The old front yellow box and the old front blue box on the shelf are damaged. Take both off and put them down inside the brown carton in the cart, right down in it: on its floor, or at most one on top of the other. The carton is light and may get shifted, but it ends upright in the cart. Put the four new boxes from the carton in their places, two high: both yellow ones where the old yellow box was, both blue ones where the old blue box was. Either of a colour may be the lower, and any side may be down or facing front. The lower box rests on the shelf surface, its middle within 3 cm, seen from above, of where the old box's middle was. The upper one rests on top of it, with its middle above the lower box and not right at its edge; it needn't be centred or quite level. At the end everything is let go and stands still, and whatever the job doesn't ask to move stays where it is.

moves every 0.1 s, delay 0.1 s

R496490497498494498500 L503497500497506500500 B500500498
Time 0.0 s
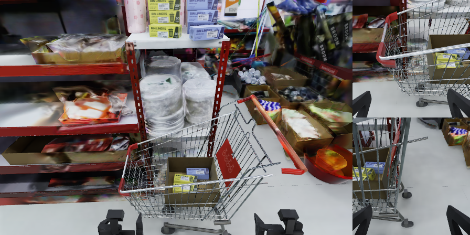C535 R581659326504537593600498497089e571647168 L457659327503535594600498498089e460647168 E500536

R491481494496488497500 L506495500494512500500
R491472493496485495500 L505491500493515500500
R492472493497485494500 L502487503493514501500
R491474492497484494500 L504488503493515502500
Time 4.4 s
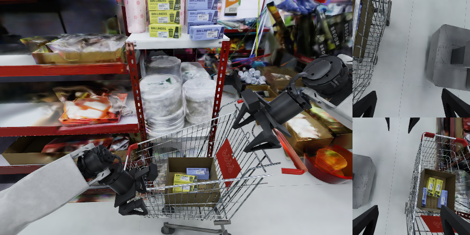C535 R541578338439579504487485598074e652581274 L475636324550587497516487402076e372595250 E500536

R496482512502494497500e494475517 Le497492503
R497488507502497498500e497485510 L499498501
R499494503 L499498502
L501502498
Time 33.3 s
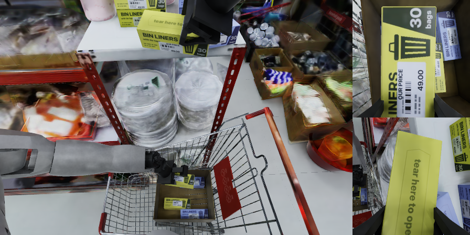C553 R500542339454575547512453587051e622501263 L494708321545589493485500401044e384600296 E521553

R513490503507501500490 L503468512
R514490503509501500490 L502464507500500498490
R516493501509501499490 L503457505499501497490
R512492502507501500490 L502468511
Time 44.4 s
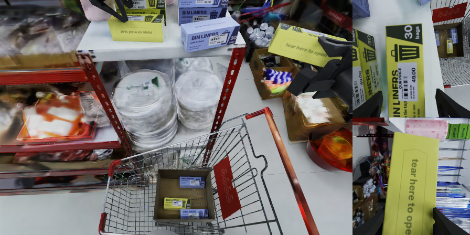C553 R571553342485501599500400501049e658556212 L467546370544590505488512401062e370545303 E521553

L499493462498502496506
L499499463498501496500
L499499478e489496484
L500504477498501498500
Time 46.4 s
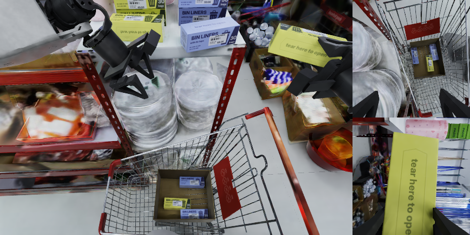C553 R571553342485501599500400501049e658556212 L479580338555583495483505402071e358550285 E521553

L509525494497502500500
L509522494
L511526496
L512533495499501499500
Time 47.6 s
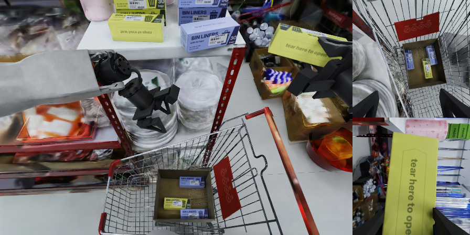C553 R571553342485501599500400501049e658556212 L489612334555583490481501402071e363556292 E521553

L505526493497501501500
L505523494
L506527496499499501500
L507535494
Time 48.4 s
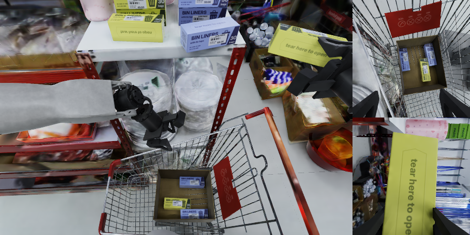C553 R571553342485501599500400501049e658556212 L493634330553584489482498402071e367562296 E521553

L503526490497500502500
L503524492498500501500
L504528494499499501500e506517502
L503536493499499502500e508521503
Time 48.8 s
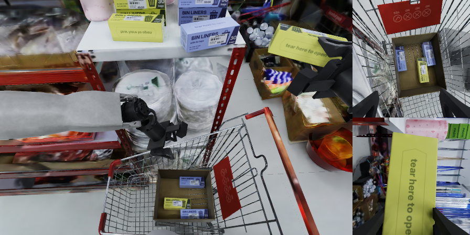C553 R571553342485501599500400501049e658556212 L494645327552585487483495402071e369566298 E521553

L502530489498499502500e506517501
L501533487497499503500
L501535487497499503500
L502537490498498503500
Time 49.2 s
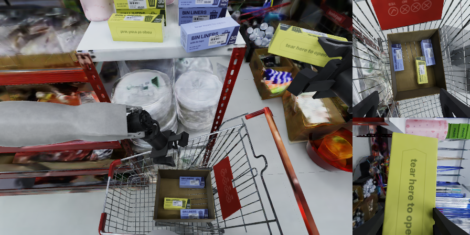C553 R571553342485501599500400501049e658556212 L495656324550585486484493401071e371571299 E521553

L502524492
L501524490
L501529491499499502500
L501536491498498503500e509522499
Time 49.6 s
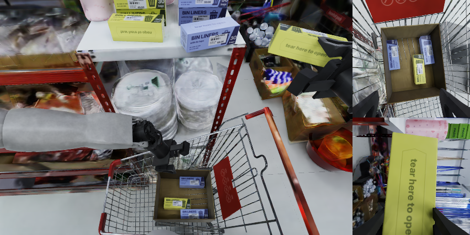C553 R571553342485501599500400501049e658556212 L495667321548587486486492401071e374576300 E521553

L502525489497500502500e506518497
L501527488498499502500
L500533488498498502500
L501537489498498503500
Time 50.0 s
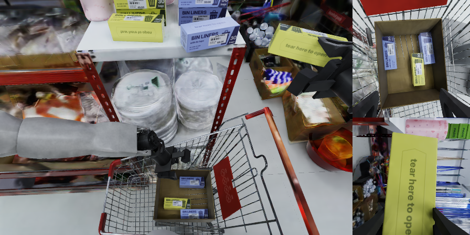C553 R571553342485501599500400501049e658556212 L495677318546588486488490401071e377583300 E521553

L501525489497500502500
L502523490498500501500
L502528492499499501500
L502536491499498502500
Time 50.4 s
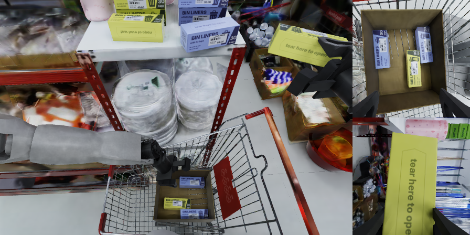C553 R571553342485501599500400501049e658556212 L495689315544589484490488401071e380588300 E521553

L502525489e507518494
L502524488e507518493
L500530489498499501500
L499538487498499502500
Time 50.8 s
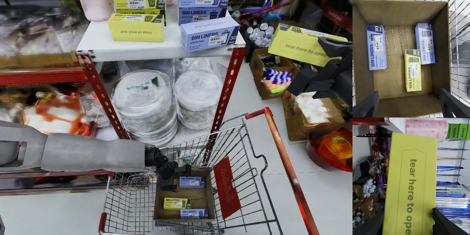C553 R571553342485501599500400501048e658556212 L496699312543589484491486401071e383595299 E521553

L502524490
L502524489
L501529491
L500537491500499501500
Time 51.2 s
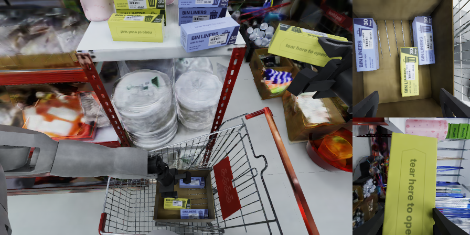C553 R571553342485501599500400501048e658556212 L496710309542589483492485401071e386600298 E521553

L501524489e508517491
L502524489e508518490
L501529490
L499535489
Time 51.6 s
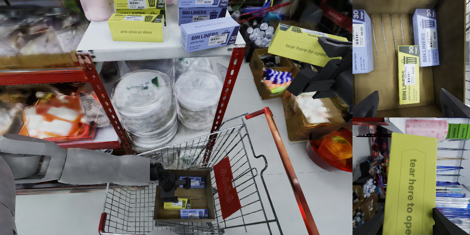C553 R571553342485501599500400501048e658556212 L496721306541590484493485401071e389607296 E521553

L501524490
L502520492
L502518498
L500518500
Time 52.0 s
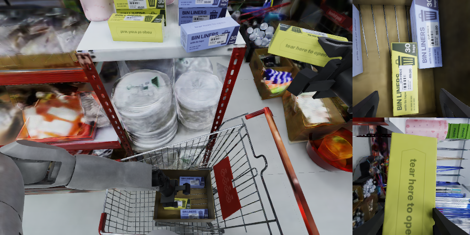C553 R571553342485501599500400501048e658556212 L496731303541590483492484402071e393612294 E521553

L501514499
L501511497
L501509497e504508493
L501509498e503508492
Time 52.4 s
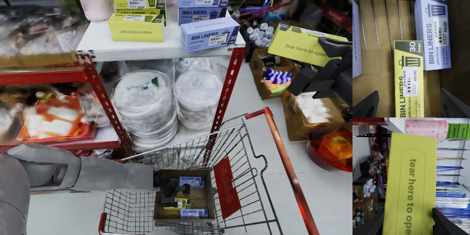C553 R571553342485501599500400501048e658556212 L496736304541590483492485401071e396615294 E521553

L500509496
L500508496
L501507498
L501504499
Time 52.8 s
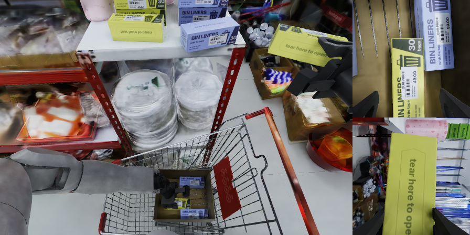C553 R571553342485501599500400501048e658556212 L495740303541590483493485401071e397617292 E521553

L501501499
hold
hold
hold
hold
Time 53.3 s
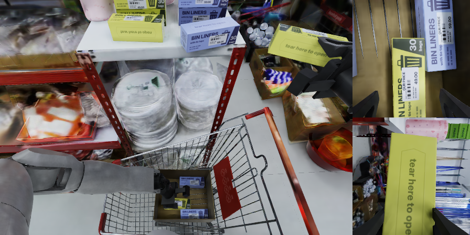C553 R571553342485501599500400501048e658556212 L496741303541590483493485401071e397618292 E521553

hold
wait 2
L499507500500499500500
L498515499500498500500
L498519498
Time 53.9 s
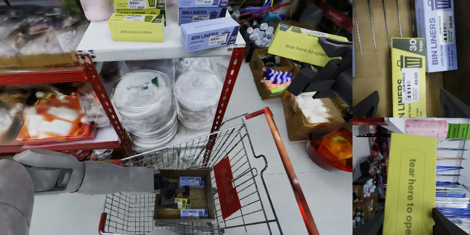C553 R571553342485501599500400501048e658556212 L495743303541590483493485401071e398618291 E521553

L500518498
L501517499
L502516500
L501514499
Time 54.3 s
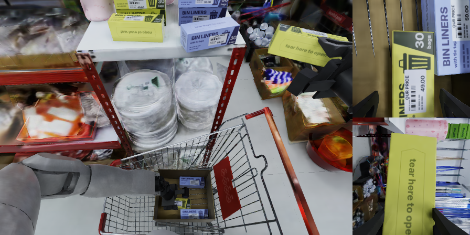C553 R571553342485501599500400501048e658556212 L495750304542590484495485401071e402622290 E521553

L500512498
L500506498500500500460
L499502498500500501460
L499500500500500501470
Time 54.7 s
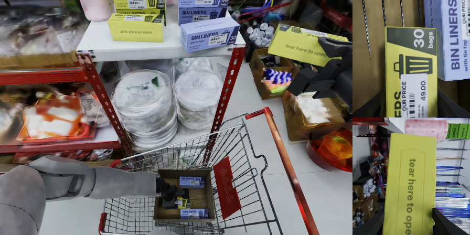C553 R571553342485501599500400501048e658556212 L496754303542589484494485401053e404624289 E521553

L499499501500500500482
L500499501500500500482
L499499501501500500482
L499495501
L499491500
L499481501
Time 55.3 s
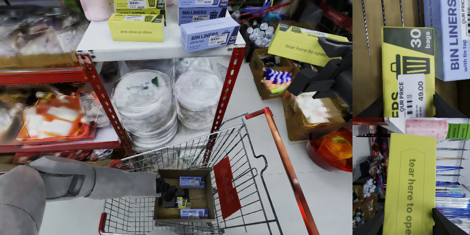C553 R571553342485501599500400501048e658556212 L496754303542590484494485401047e404624289 E521553

L500471501
L500455501
L501441503
L504435508
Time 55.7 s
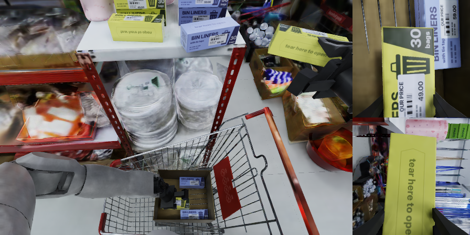C553 R571553342485501599500400501048e658556212 L494743301540590484494485401047e397618290 E521553

L505435513502499497490
L504437519504499496490
L503437520505499495490
L502438521504500496490
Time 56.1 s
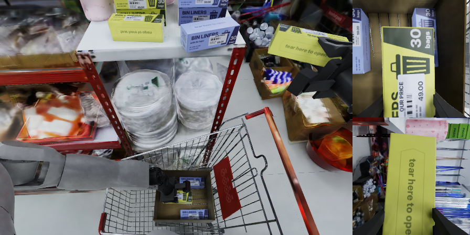C553 R571553342485501599500400501048e658556212 L496719304543589486494487401047e387607293 E521553

L502438521504501496490
L502437522503501496490
L501437522503501497490
L499437521502502497490
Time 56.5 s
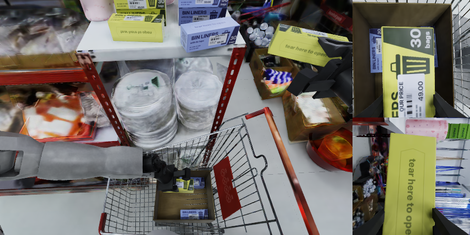C553 R571553342485501599500400501048e658556212 L496697311547588489492492401047e379596294 E521553

L499437521502503496490
L499437521503503496490
L499437522503503497490
L499437520502503497490
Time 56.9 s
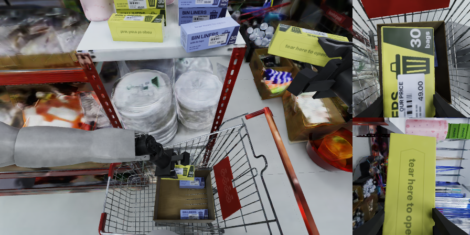C553 R571553342485501599500400501048e658556212 L496674318550586489488494401047e374585295 E521553

L499437521502503497490
L498437520502502497490e489467502
L498437520503502497490e490468501
L497432519503503497490e490469499
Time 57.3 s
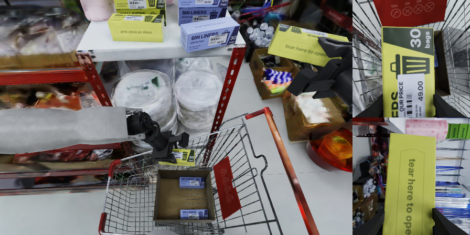C553 R571553342485501599500400501048e658556212 L495653324552584488484495401047e370575296 E521553

L496428520503502497490
L495431521504501497490
L493437516503501498490
L491439513
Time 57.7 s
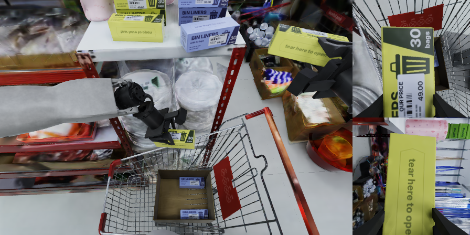C553 R571553342485501599500400501048e658556212 L493629331554583488481498402046e366565295 E521553

L492437514503501498490
L491437514503501498490
L489437512
L487438511503499500490
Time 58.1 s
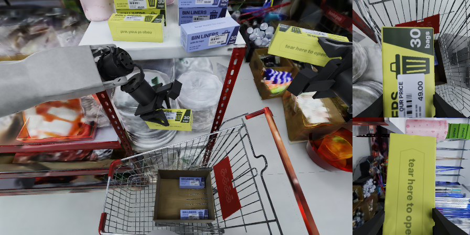C553 R571553342485501599500400501048e658556212 L489607335555583488480499402046e364558293 E521553

L487437512504499499490
L486437511504499499490
L486438510503499500490
L485438511503498500490
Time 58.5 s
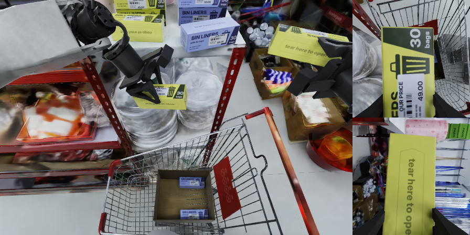C553 R571553342485501599500400501048e658556212 L484584338555583490480502402046e362553291 E521553

L485437512504498500490
L485437511504499500490
L486437511504499500490
L487438511503499499490
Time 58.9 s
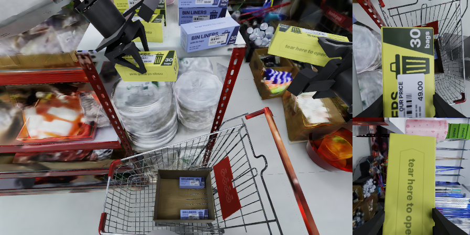C553 R571553342485501599500400501047e658556212 L478562342553584493482504402046e362549292 E521553

L488438510503499499490
L487437510503499499490
L488436509504499499490e509481513
L494458506503499499490e505484507
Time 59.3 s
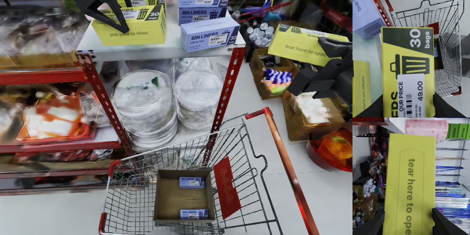C553 R571553342485501599500400501047e658556212 L472540346553585496483506402046e365546296 E521553

L496475502e502488503
L498481500
L499484500
L499492499
